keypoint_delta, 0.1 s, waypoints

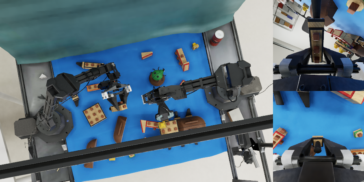R 90 1319 242, -10 99 7, -97 -8 -25, 30. L -84 1267 186, 26 24 -94, 79 51 35, 31. Camera 1399, 0 98 21, 100 0 0

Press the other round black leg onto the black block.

R482427461376473511440465522 L499501506482475490531505511
